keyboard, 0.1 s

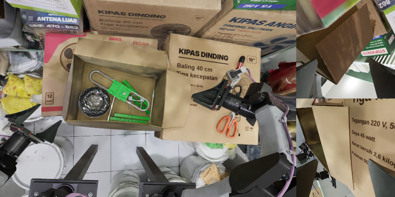R 290 617 61, -77 44 46, 46 88 -8, 86. L -228 641 -6, 48 35 80, -55 -59 59, 87. Camera 701, 17 98 8, 99 -17 0

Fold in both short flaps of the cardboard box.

R> a8 r1 L> d5 f2 w7 l1
